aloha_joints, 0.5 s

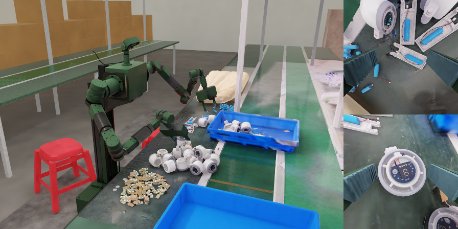R joints 155 -52 -147 -110 79 71 -20, 425 -135 37, 25 61 -75, 97 -18 17, 86. L joints -123 -61 121 -128 -39 121 -8, 475 403 77, 29 0 -96, -64 -75 -20, 86. Camera 943 -1738 814, -32 88 -34, 94 34 0
[-2.152, -1.065, 2.113, -2.234, -0.686, 2.115, -0.140, 1.00, 2.698, -0.901, -2.565, -1.922, 1.384, 1.234, -0.347, 1.00]

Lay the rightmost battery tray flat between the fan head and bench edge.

[-2.314, -1.136, 2.205, -2.233, -0.814, 2.251, -0.362, 1.00, 2.708, -0.818, -2.438, -1.976, 1.490, 1.334, -0.374, 1.00]
